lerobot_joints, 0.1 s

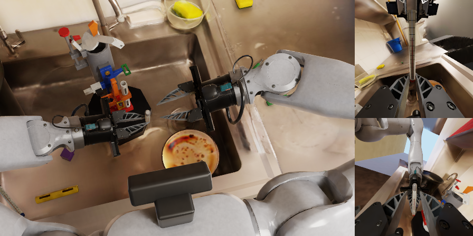R joints 57 -21 -71 -127 69 -25 35, 289 -27 415, 3 97 -24, 94 5 33, 26. L joints -35 -47 77 -117 -59 -48 -3, 328 17 296, 13 -96 -24, -95 -5 -32, 11. Camera -71 19 1115, 43 -9 -90, -21 -98 0
{"right_j1.pos": 57.3, "right_j2.pos": -20.9, "right_j3.pos": -71.5, "right_j4.pos": -127.2, "right_j5.pos": 69.1, "right_j6.pos": -25.0, "right_j7.pos": 34.9, "right_grip.pos": 32, "left_j1.pos": -34.7, "left_j2.pos": -46.6, "left_j3.pos": 77.4, "left_j4.pos": -117.2, "left_j5.pos": -58.6, "left_j6.pos": -47.6, "left_j7.pos": -2.6, "left_grip.pos": 14}

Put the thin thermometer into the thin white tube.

{"right_j1.pos": 56.3, "right_j2.pos": -22.5, "right_j3.pos": -70.5, "right_j4.pos": -127.3, "right_j5.pos": 69.9, "right_j6.pos": -25.0, "right_j7.pos": 33.8, "right_grip.pos": 31, "left_j1.pos": -34.7, "left_j2.pos": -46.5, "left_j3.pos": 77.4, "left_j4.pos": -117.2, "left_j5.pos": -58.5, "left_j6.pos": -47.5, "left_j7.pos": -2.6, "left_grip.pos": 0}
